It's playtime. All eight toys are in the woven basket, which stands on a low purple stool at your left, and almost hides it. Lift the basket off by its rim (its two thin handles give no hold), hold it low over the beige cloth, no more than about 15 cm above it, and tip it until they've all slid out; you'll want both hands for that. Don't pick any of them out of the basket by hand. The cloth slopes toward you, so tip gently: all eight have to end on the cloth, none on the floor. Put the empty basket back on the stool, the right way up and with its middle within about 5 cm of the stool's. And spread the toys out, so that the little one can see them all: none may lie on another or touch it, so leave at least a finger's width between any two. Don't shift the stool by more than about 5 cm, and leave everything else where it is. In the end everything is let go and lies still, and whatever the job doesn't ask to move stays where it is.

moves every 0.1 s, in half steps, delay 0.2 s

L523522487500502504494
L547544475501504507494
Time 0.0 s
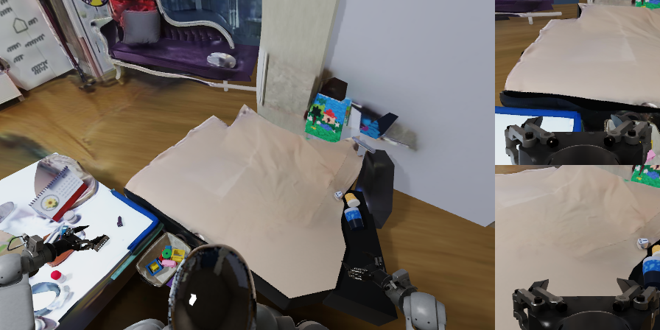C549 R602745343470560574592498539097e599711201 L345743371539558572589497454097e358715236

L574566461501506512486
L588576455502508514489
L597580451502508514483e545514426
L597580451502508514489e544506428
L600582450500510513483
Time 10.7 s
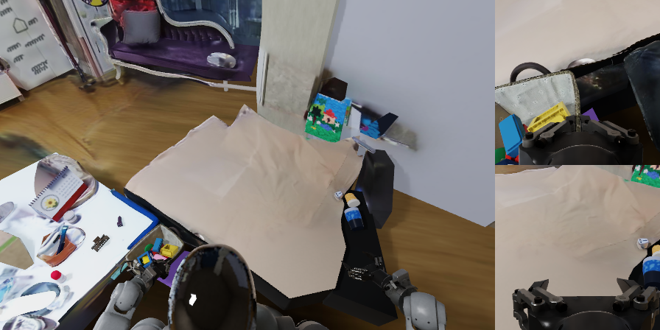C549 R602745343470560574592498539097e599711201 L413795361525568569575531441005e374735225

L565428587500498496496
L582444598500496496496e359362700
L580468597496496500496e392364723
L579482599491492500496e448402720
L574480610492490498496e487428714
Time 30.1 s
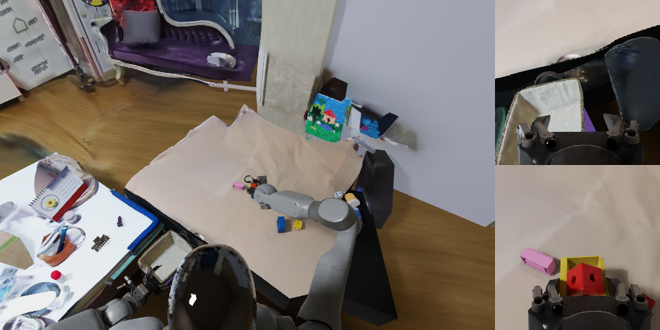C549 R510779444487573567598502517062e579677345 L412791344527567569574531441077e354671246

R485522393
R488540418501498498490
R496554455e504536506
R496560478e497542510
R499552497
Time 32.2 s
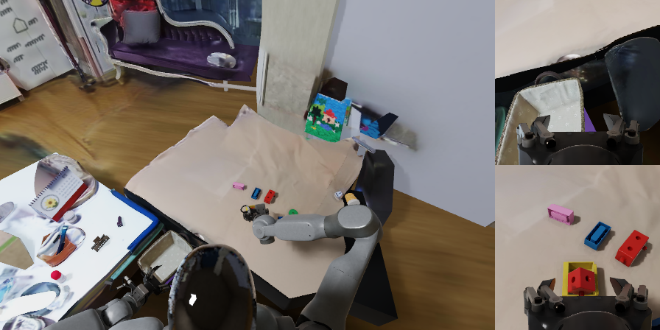C549 R507774412483574565596497528079e591671337 L412791344527567569574531441077e354671246

R514492512492458480500e515478480
R511492510491456482494
R510488512491456482500
R512492511492456480500
R509492514494456481500e454444506
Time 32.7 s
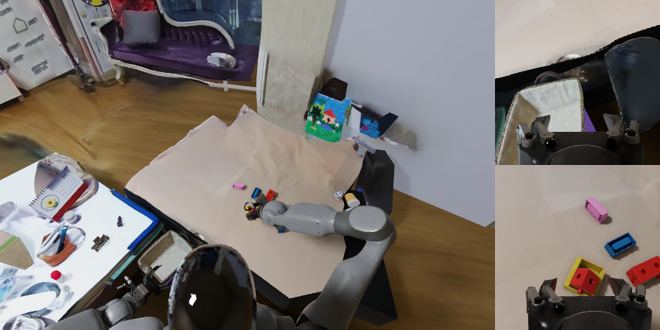C549 R508773411472583548574487566073e593663332 L412791344527567569574531441077e354671246

R507492513492456480495e439436509
R511492513494454477495
R510494512493456478494
R507492513492456480500e428464517
R506490514492454480500e423466519
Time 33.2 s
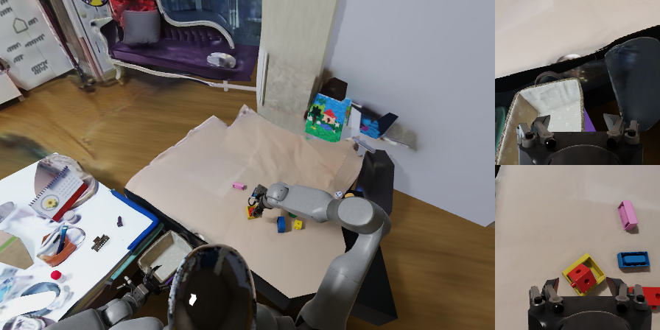C549 R509771411470591529537483591067e582653334 L412791344527567569574531441077e354671246

R508492515493454478500
R506492514495458479500
R503492513494458481500
R502494510494464486495
R502496510497474489495e483518516
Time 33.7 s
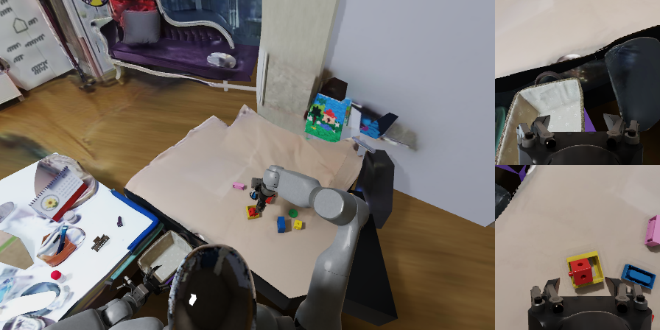C549 R511769413478597511495488599066e568648338 L412791344527567569574531441077e354671246

R501498507498486495500e500516509
R490498502
R495496502
R496498500
R496498500
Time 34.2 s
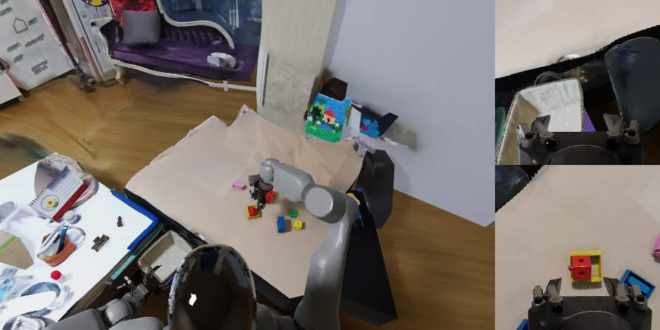C549 R512769414482598507483490598061e565651340 L412791344527567569574531441077e354671246

R496498500
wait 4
R502526501501498516500
R503552504500496531500
R507570499496500525500
R493566505499500515500
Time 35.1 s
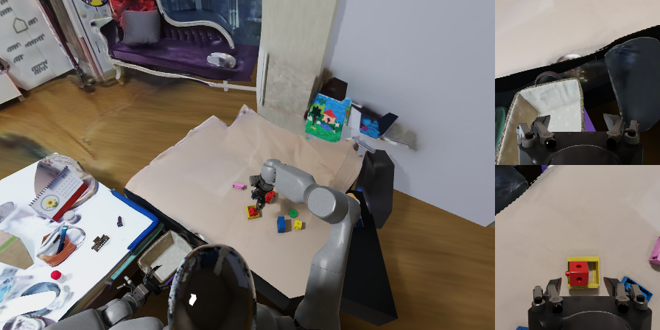C549 R510774414471595506481488597061e567654341 L412791344527567569574531441077e354671246

R478554507501500507500
R482550504e498542517
R488524505501500498460e500524509
R494506504502500501460
R500496504502502501460
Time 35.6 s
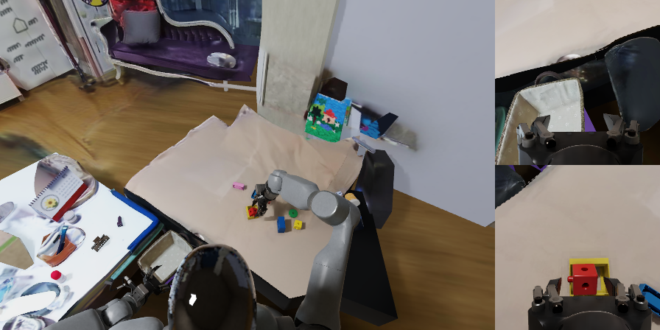C549 R508786415465594505482488598056e571665345 L412791344527567569574531441077e354671246

R502498501500502500466
R500498500500500500466
R500498500500500500466
hold
hold
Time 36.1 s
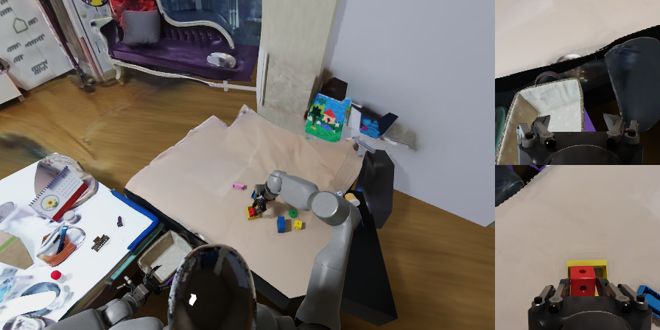C549 R508786415465593506482487598035e572664344 L412791344527567569574531441077e354671246

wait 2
R500466500
R500432500
R513438489504494484490
R526468466507488468490
R530498446508482457490
R534510443509482453490e463456488
R535516441509482453490e461468493
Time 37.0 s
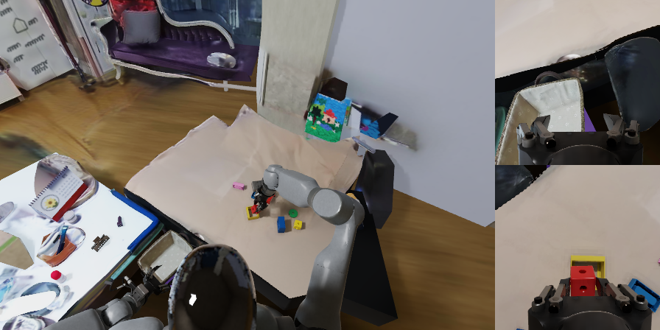C549 R512776411482598509474487596035e568654341 L412791344527567569574531441077e354671246

R526512441507482456490
R523522451506482462490
R523538460506486467490
R516552477503492481490e484528519
R505558489501496494490e507546526
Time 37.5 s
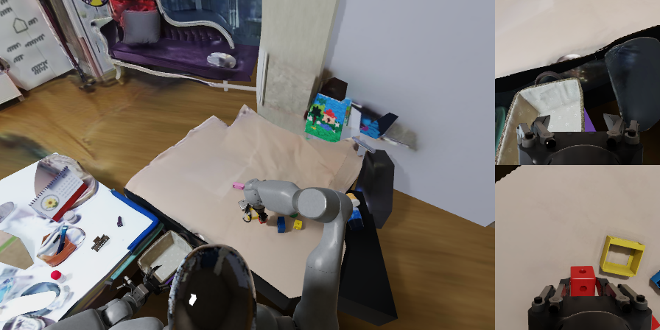C549 R520779400514598515458492591035e558647340 L412791344527567569574531441077e354671246

R500556496
R499546502
R501528503500500500518
R503510504501500498518
R502500505501500498516
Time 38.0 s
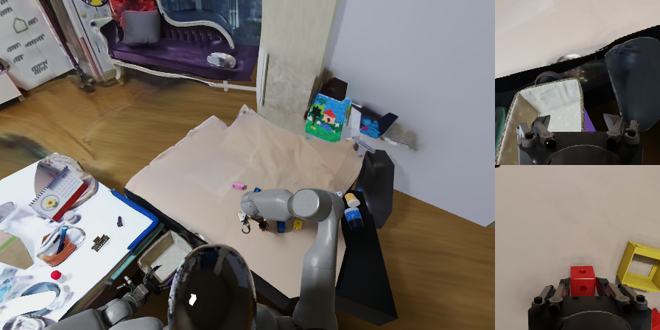C549 R521792397519597516456494589035e557654344 L412791344527567569574531441077e354671246

R503502504501500498505e508508502
R503502504e510510503
hold
hold
hold
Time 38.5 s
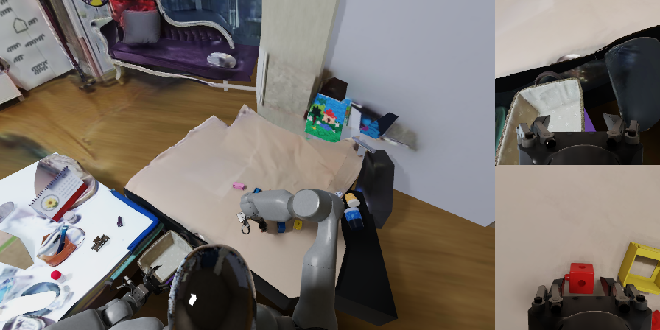C549 R521793397520597516456494589051e557656345 L412791344527567569574531441077e354671246

hold
hold
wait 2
R496466495
R493432492
R494398508501500503508
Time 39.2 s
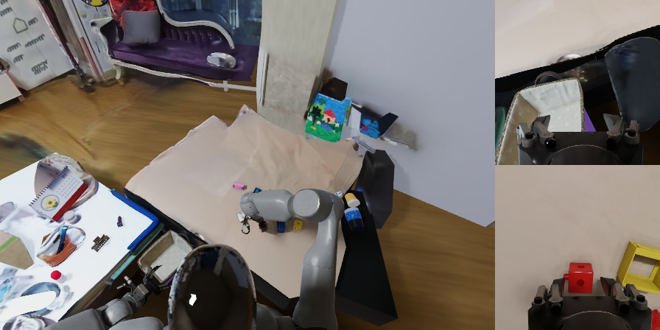C549 R521791397520597516456494590051e558654343 L412791344527567569574531441077e354671246

R504390518499498502508
R520388549502500501521
R532396568502500501517e528480481
R540404575502502501525e531496489
R534406574501502503517
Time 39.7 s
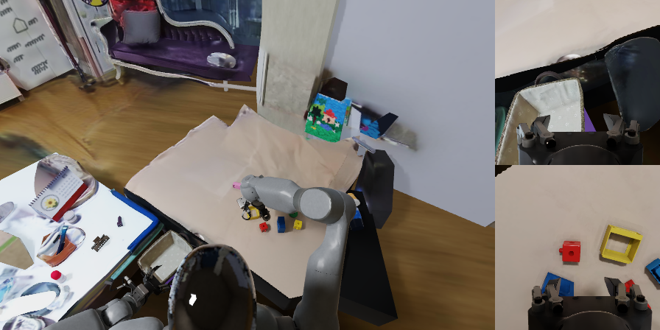C549 R524765404520597516455495589072e560643337 L412791344527567569574531441077e354671246

R524420562502500501519
R521436551504500500511
R512468524503500499506e509504500
R506490510e510506503
R496502498
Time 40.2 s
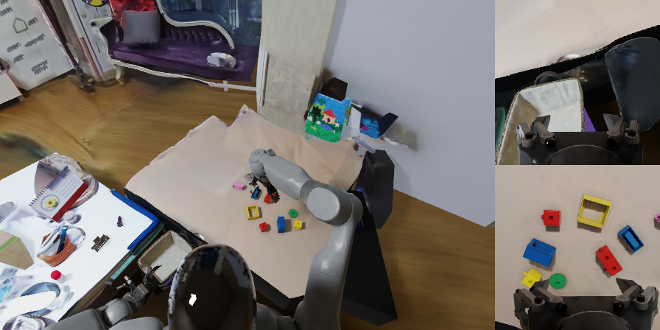C549 R531748417520596517455494589096e563642335 L412791344527567569574531441077e354671246

hold
hold
hold
hold
hold
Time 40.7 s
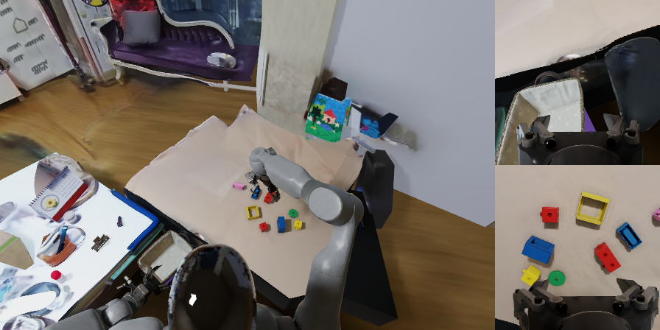C549 R531748417520597517456494589096e564642335 L412791344527567569574531441077e354671246

hold
hold
hold
hold
hold
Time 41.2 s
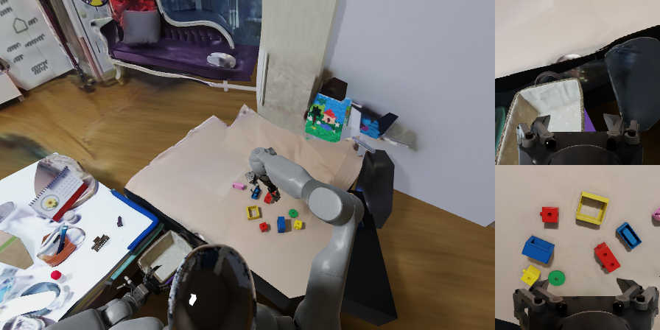C549 R531748417520597517456494589096e564642335 L412791344527567569574531441077e354671246

hold
hold
hold
hold
hold
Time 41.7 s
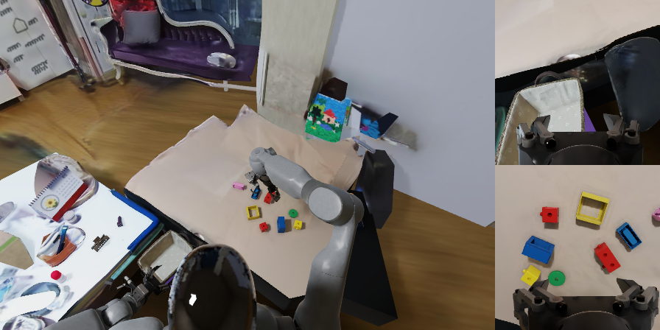C549 R531748417520597517456494589096e564642335 L412791344527567569574531441077e354671246

done
